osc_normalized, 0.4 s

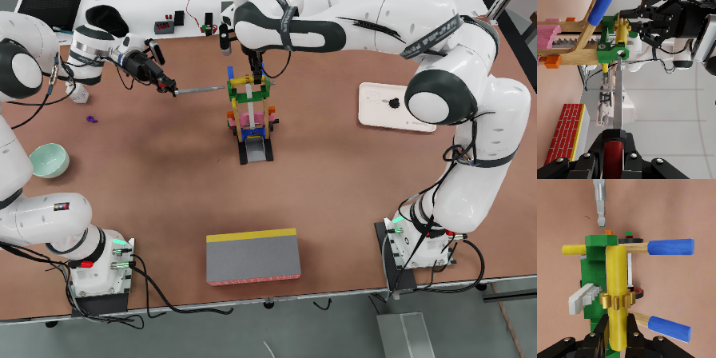R 439 -29 298, -2 -2 -100, 100 5 -2, 22. L 437 242 288, -66 -75 3, 3 1 100, 22. Camera -264 -18 1050, 42 -2 -91, -8 -100 -1

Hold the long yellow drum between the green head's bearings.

[-0.056, -0.006, -0.003, 0.000, 0.000, 0.000, 1.00, 0.000, 0.000, 0.000, 0.000, 0.000, 0.000, 0.99]
